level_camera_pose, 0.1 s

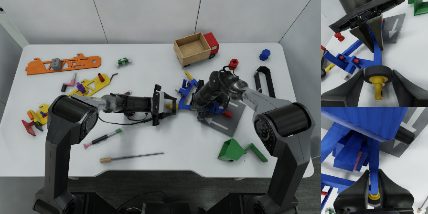R 111 814 355, -30 95 2, -6 1 -100, 14. L 34 814 358, 87 48 15, -6 40 -92, 50. Camera 847, -2 92 40, 100 2 0
R528704339470595502494501400014 L509704339587548515494540408050

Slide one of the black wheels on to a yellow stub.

R528704339470595502494501400000 L509704339587548514493540408063
